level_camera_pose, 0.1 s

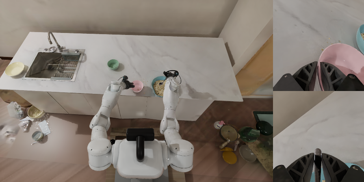R 283 1100 848, 12 50 86, 78 49 -39, 11. L -58 1177 788, 48 66 58, 87 -26 -43, 5. Camera 1239, -1 86 52, 100 1 0
R571775462512550586578549461011 L485794447548566558587474457005

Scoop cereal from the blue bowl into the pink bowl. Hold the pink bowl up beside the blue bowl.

R578779462518556581577543453000 L485797447548566558587474458000
